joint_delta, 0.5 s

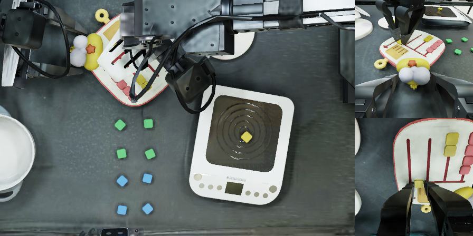R joints -1 22 8 -1 58 -132, 6 -37 34, 1 1 -100, -68 73 0, 13. L joints 5 19 58 16 -49 -7, -11 59 17, -15 -87 -47, -99 14 5, 53. Camera -114 -1 884, 0 -11 -99, 0 -99 11

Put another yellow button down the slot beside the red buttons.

R514524459501510512487 L500500500500500499461
